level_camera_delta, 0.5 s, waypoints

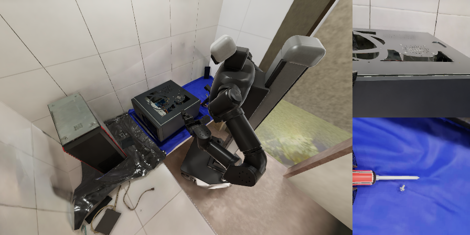R 290 928 990, -42 85 32, 61 0 79, 25. L 49 711 657, -32 33 89, 23 93 -27, 25. Camera 944, 1 76 65, 100 -1 0

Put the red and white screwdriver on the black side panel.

R458385545501437500475 L500500500500500500499
